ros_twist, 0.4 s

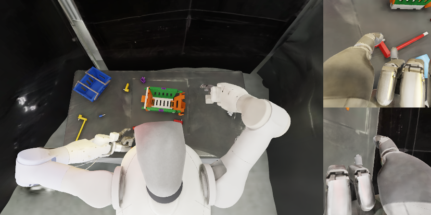R 514 -264 154, 41 65 -64, 11 66 74, 42, tips -52 -68 200, -48 -120 200, -25 -77 96, -5 -80 91, 13 -87 82. L 284 178 71, 80 -54 -26, -60 -65 -47, 28, tips -45 77 195, -45 115 196, -25 77 98, -4 79 93, 14 85 83. Camera 47 2 1210, 32 -1 -95, -3 -100 0

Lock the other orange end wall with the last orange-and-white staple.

right_twist: {linear: {x: 0.005, y: -0.017, z: 0.013}, angular: {x: 0.00, y: 0.00, z: 0.00}}
right_gripper: {position: 0.045}
right_thumb: {thumb_x: 0.000, thumb_y: 0.000, thumb_z: 0.000}
right_index: {index_x: 0.000, index_y: 0.000, index_z: 0.000}
right_middle: {middle_x: 0.000, middle_y: 0.000, middle_z: 0.000}
right_ring: {ring_x: 0.000, ring_y: 0.000, ring_z: 0.000}
right_little: {little_x: 0.000, little_y: 0.000, little_z: 0.000}
left_twist: {linear: {x: -0.176, y: 0.038, z: -0.040}, angular: {x: -0.34, y: 1.06, z: 0.42}}
left_gripper: {position: 0.028}
left_thumb: {thumb_x: 0.000, thumb_y: 0.000, thumb_z: 0.000}
left_index: {index_x: 0.000, index_y: 0.000, index_z: 0.000}
left_middle: {middle_x: 0.000, middle_y: 0.000, middle_z: 0.000}
left_ring: {ring_x: 0.000, ring_y: 0.000, ring_z: 0.000}
left_little: {little_x: 0.000, little_y: 0.000, little_z: 0.000}
